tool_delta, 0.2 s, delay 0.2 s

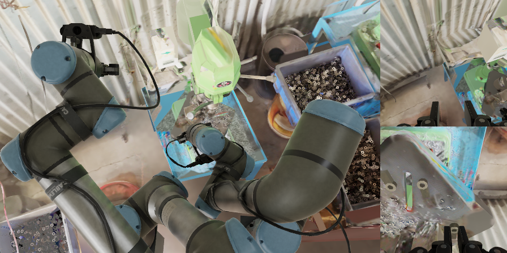R -13 1181 460, -20 88 42, -91 0 -42, 11. L -247 786 481, 1 87 49, 100 0 -3, 33. Camera 1226, -1 93 38, 100 1 0

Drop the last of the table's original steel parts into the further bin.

R526372488500506487489 L500500500500500500501
